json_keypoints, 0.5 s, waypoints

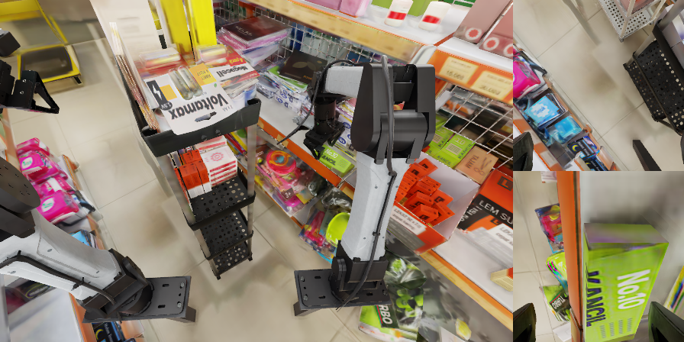R 392 -272 57, -4 -26 -97, 62 -76 18, 71. L 279 404 302, 48 2 -88, -1 -100 -2, 98. Camera -83 -7 546, 62 -6 -78, -5 -100 3
{"right": {"points": [396.0, -241.4, 173.1, 363.3, -237.3, 49.0, 419.9, -307.0, 65.4]}, "left": {"points": [221.4, 402.1, 407.1, 278.2, 345.0, 300.3, 279.0, 463.1, 302.9]}}

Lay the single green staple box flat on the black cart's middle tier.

{"right": {"points": [396.2, -228.1, 182.8, 367.9, -230.7, 57.6, 422.4, -300.7, 80.2]}}
